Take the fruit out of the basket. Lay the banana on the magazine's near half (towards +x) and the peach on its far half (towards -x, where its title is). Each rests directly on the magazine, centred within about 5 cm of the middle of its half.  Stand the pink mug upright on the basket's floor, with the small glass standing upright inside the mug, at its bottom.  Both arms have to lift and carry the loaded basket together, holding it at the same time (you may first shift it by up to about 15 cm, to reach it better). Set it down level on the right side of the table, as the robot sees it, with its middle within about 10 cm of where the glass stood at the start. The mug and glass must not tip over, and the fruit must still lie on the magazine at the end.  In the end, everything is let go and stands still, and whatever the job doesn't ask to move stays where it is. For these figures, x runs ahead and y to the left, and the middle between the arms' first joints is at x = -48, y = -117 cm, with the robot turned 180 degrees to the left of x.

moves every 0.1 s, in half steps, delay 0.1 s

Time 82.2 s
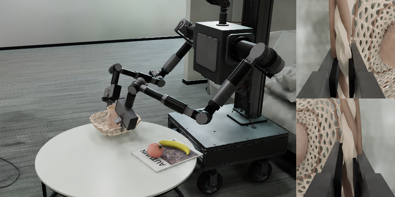C520 R437700735482580442452544576006e518676824 L462699682476589538452455575006e561656627

R500510530 L501510526e493490491
R500510530 L503510522
R499508527 L504508525
R498510529 L501510526
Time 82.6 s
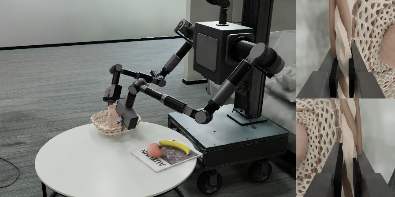C520 R437702741482580442452544576006e520677828 L462700688476590538452455575006e560655627

R498510529 L502510524e492492497
R500508530 L503508527e492488493
R499508525 L502508518
R498512523 L502512518
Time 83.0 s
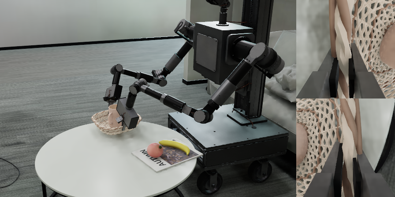C520 R437704746482580442452544576006e522677832 L462702693476590538452455575006e559654628

R498514523 L501514522
R499516525 L503516522e494492500
R499516525 L503518522e492492497
R498508516 L501510509
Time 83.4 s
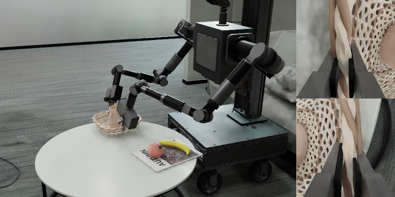C520 R437707751482580442452544576006e523678835 L462705698476589538452455575006e558654629

R498510506 L502510501
R497514501 L501514498
R497512501 L500514500
R497510503 L501512498
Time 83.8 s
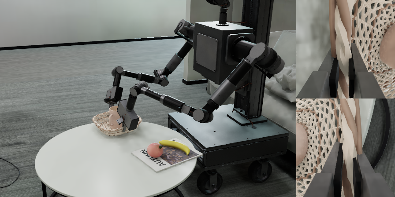C520 R437709752482579442452544576006e524678836 L462707698476589538452455575006e558654629

R497504503499498502523 L501506498501500498523e496494492
R499502502500498500523 L501502498501500498523e496494492
R500500500500500500507 L499502497500500500507
hold
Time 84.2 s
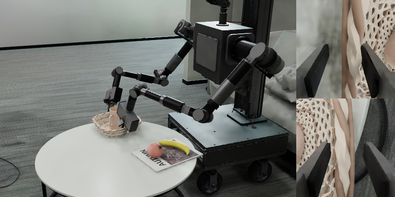C520 R436710753481580442451543576029e524678836 L463709697477590537451456575028e558654627

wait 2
R503480514500500500506 L506476489500500500506
R509460529500500500506 L511454481500500500506
R508438535500502500518 L510430478500500500518
R509422533500502500516 L511414481500500500516
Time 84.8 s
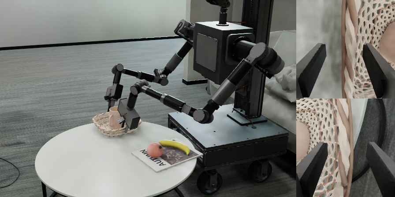C520 R438702757482580442452544576047e523677839 L465700694478590537451457575046e557652625

R506410525 L506404485
R502404518 L505402487
R498442510 L500442494
R497482503 L496484499
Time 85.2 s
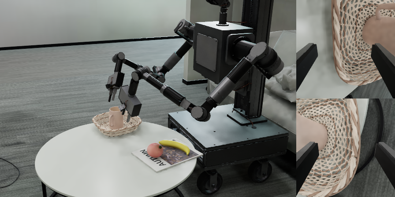C520 R439684761480579442452544576051e519675841 L465682692477590538451456575050e555648622

hold
hold
hold
hold
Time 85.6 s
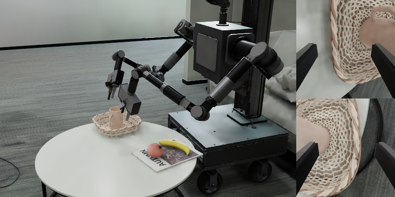C520 R439684761481579442452544576051e518674841 L465682692477590537451456575050e554647621

hold
hold
hold
hold
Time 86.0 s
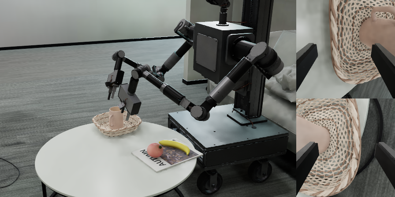C520 R439684761481579442452544576051e518674841 L465682692477590537451456575050e554647621

hold
hold
hold
hold
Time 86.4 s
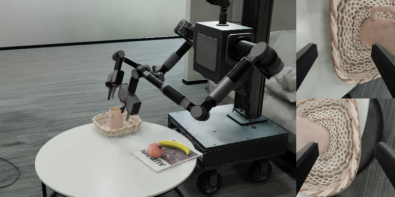C520 R439684761481579442452544576051e518674841 L465682692477590537451456575050e554647621

done
